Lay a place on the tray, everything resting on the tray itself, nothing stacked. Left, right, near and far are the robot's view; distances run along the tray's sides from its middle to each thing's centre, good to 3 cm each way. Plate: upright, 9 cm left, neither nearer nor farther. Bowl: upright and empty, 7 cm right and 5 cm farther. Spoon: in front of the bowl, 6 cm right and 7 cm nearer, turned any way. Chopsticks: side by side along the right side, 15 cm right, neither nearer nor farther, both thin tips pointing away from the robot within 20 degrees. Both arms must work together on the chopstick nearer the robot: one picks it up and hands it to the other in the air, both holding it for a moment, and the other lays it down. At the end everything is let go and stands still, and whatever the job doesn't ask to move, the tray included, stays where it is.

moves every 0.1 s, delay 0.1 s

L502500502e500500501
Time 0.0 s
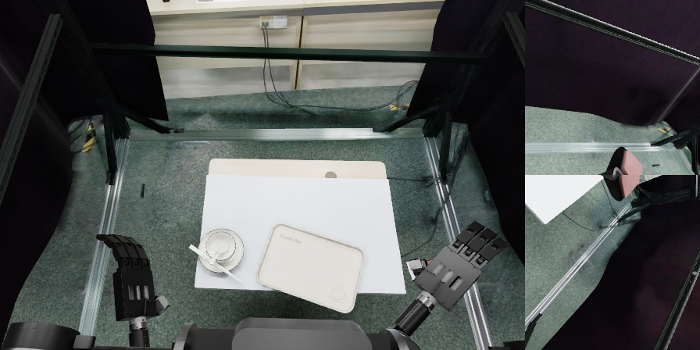C561 R632790331505536593600498495117e631785224 L390807321505582557576534445122e358774220

L506501508502502499500e501502503
L512502517503505497500e500503506
L518503524504507496500e501505510
L523503530506509495500e503507514
L529504535506511495500e503508517
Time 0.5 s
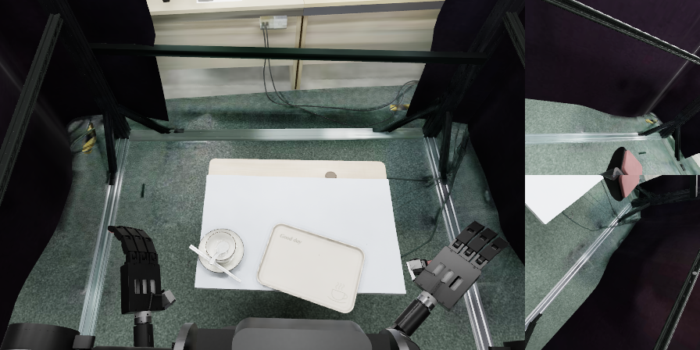C561 R632790331505536593600498495117e631785224 L397809330515578561573533440122e359775223

L534506538505513494500e504509520
L538507540505515493500e504509523
L542508541504516493500e505509526
L545510541502517494500e506509529
L546512540500518494500e507508531
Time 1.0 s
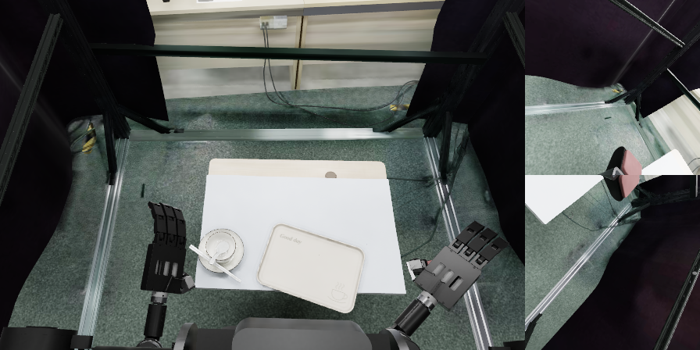C561 R632790331505536593600498495117e631785224 L420813350544569558557528423122e361780235

L546515537498518493500e507507532
L544519533496518494500e507506534
L542522530494518495500e507505535
L537524527492517496500e507503536
L531526524489515497500e507501536
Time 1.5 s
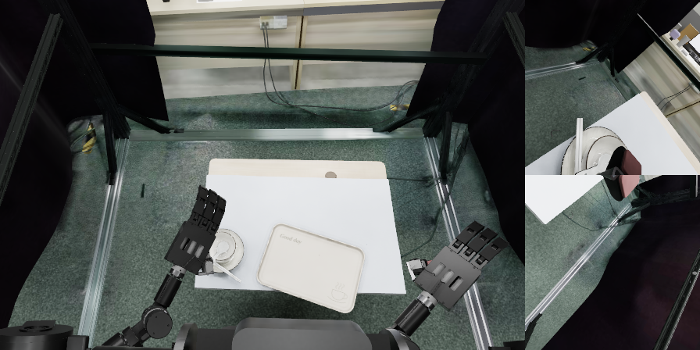C561 R632790331505536593600498495117e631785224 L447824367569565530528514405122e365783253

L525528520487514497500e507500536
L519528517486512498500e506498535
L511527515485510500500e506497535
L506525513483508499500e506495534
L499523512483506502500e507494532
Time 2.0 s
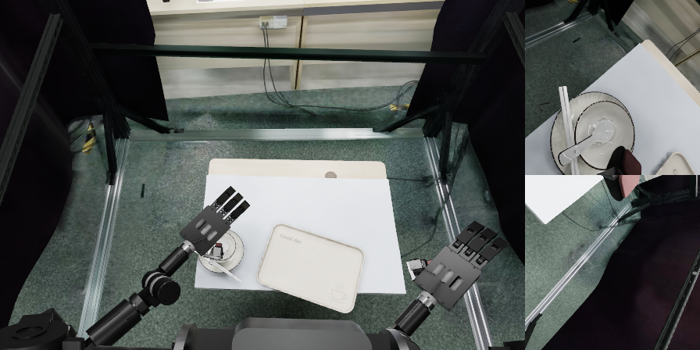C561 R632790331505536593600498495117e631785224 L459841375576565492505483402122e369782272

L495519510483504502500e508494528
L494515507483501500500e506493527
L490513507485500502500e505493525
L488510507486499502500e505492522
L488507506487498502500e504493520
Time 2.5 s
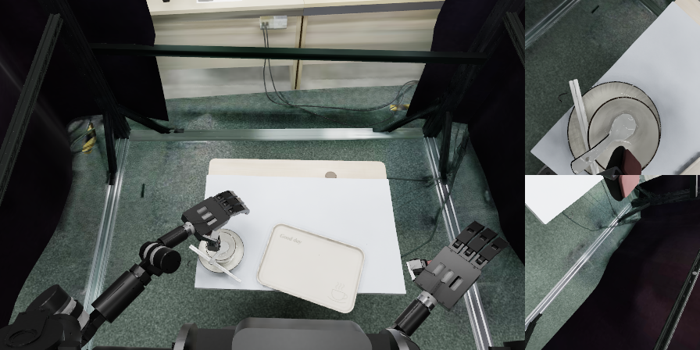C561 R632790331505536593600498495117e631785224 L455851378572561468502452412122e373778287

L490504504489498502500e503494516
L491502504492498501500e502495512
L493501503495498501500e501496508
L497501501497499501500e501498505
Le501499502
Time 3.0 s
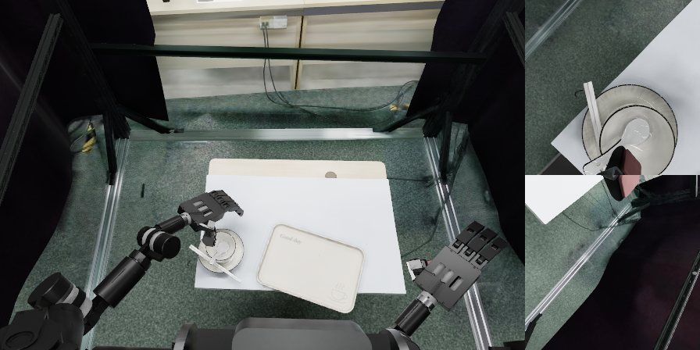C561 R632790331505536593600498495117e631785224 L450853380572557461507438422122e374776294

hold
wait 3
L491512493498500501500e496500498
L474534479496500504500e489501492
L471537476496500504500e489501491
L486518487497500502500e495501496
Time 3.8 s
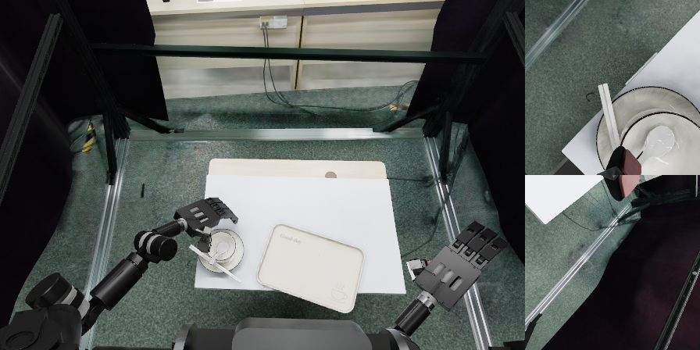C561 R632790331505536593600498495117e631785224 L443862375570558458509435424122e372776293

L498503498
hold
hold
hold
L499500496
L497500493
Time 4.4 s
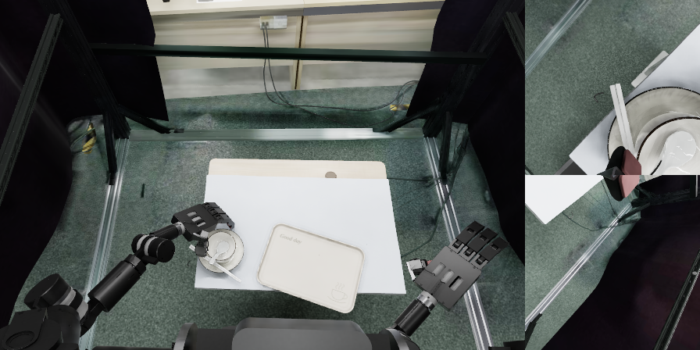C561 R632790331505536593600498495117e631785224 L441864373569558457510434425122e371776292

L492500493
L488500495e496503489
L487501495e497503489
L490500495
L489500495
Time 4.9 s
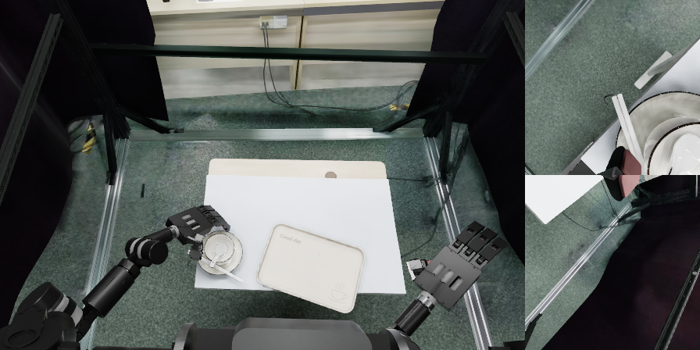C561 R632790331505536593600498495117e631785224 L436864370569559457510434425122e368777288

L488500493
L488500493
L489501494
L490501493
L489500491
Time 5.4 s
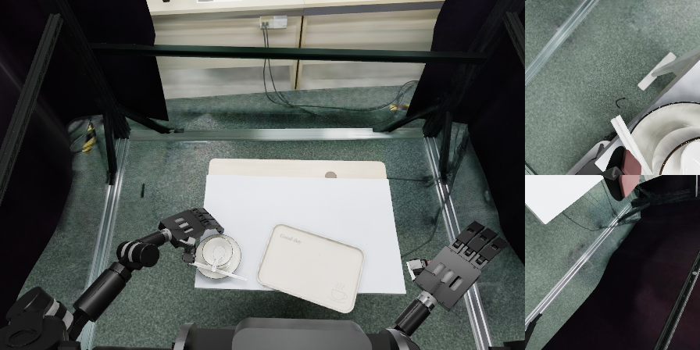C561 R632790331505536593600498495117e631785224 L430864367569559457510434425122e363776285

L489500491
L490501493
L491501492
L490500490
L490500490
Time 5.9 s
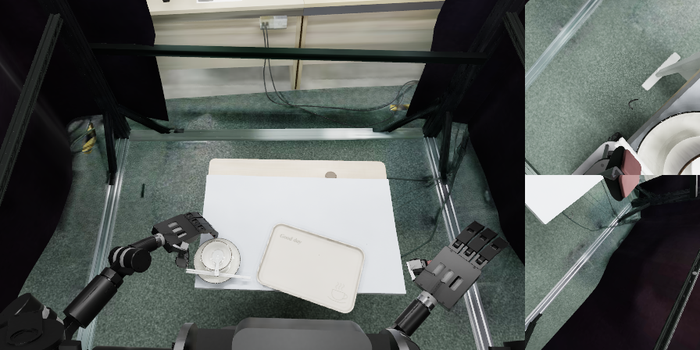C561 R632790331505536593600498495117e631785224 L425864363569559457510434425122e358775281

L491500491
L494490501
L496481510
L498464508
L499449503
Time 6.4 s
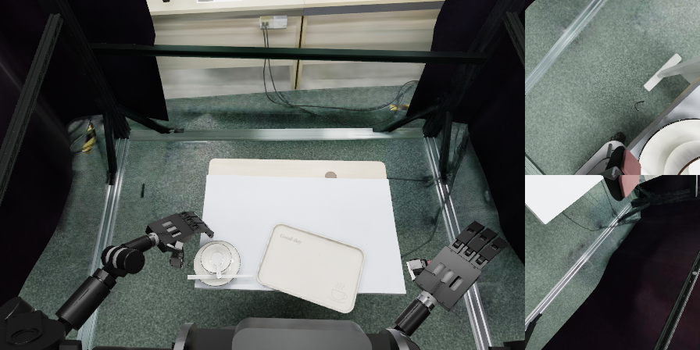C561 R632790331505536593600498495117e631785224 L421857363569558457510434426122e354774279

L498471501
L499495501
hold
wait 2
L500476500
L500452500
